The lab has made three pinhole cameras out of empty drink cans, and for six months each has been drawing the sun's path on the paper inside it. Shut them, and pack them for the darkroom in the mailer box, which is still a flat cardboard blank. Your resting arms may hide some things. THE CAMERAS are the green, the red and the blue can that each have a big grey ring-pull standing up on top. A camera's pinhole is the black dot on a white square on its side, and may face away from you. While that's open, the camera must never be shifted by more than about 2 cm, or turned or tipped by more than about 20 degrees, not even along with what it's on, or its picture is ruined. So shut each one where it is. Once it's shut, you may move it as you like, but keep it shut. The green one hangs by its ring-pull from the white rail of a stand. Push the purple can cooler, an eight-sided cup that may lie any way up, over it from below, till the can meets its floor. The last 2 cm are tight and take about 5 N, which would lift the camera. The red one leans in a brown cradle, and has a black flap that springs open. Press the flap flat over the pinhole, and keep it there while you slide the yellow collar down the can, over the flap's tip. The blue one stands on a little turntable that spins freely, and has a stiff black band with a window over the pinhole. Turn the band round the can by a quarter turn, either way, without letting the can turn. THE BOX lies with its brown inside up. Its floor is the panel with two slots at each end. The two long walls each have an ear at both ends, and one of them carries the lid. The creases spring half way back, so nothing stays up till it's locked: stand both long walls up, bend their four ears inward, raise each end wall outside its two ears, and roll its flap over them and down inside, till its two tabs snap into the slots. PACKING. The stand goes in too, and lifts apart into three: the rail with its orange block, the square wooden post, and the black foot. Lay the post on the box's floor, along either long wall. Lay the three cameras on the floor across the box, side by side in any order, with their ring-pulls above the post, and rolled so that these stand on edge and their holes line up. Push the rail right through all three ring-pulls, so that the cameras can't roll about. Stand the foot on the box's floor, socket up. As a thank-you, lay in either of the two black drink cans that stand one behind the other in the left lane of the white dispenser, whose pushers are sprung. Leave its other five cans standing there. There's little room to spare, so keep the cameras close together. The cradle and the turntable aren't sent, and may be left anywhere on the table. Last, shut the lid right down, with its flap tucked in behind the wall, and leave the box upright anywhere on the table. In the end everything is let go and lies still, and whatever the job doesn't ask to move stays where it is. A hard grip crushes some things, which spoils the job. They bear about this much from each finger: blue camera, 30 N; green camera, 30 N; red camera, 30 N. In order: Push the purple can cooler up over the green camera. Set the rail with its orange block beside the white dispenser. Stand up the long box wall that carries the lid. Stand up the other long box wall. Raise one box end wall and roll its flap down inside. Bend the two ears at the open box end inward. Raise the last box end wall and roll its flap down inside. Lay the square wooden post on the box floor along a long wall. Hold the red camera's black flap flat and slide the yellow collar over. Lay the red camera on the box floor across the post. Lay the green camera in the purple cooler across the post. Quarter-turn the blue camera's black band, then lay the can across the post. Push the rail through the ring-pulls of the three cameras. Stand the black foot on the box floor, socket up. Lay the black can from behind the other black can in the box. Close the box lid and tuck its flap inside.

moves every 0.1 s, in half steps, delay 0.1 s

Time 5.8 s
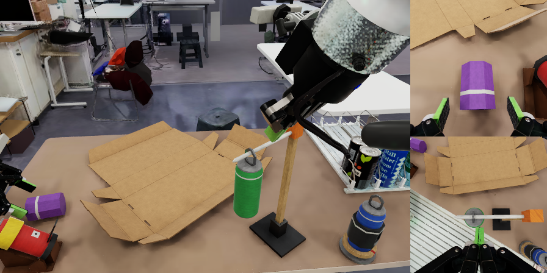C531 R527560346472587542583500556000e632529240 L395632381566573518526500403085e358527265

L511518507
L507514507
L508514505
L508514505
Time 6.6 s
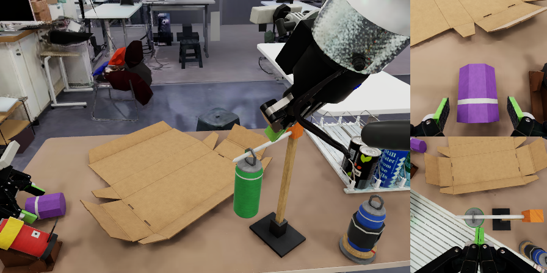C531 R527560346472587542583500556000e632529240 L398636382566573518526500403085e356527268

hold
hold
hold
hold
hold
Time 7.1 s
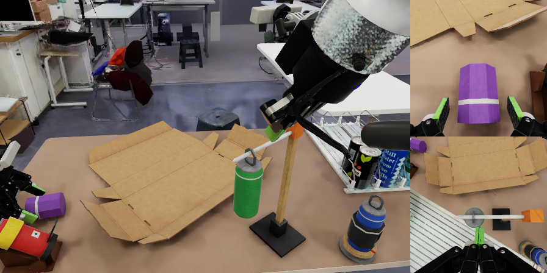C531 R527560346472587542583500556000e632529240 L398636382566573518526500403085e356527268

hold
hold
L500500500500500500460
L500500500500500500460
L500500500500500500460
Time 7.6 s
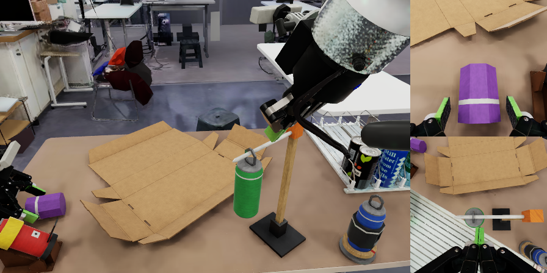C531 R527560346472587542583500556000e632529240 L398636382566573518526500403072e356527269

L500500500500500500460
L500500500500500500460
L500500498500500500460
L500500498500500500460
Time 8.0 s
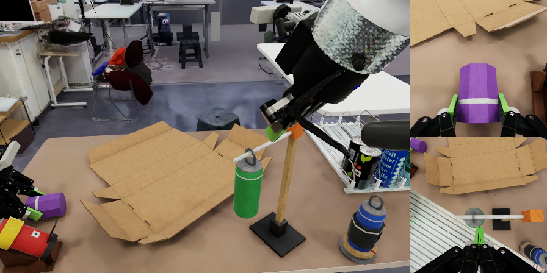C531 R527560346472587542583500556000e632529240 L398636382566573518526500403058e356527268

L500500498500500500460
hold
hold
hold
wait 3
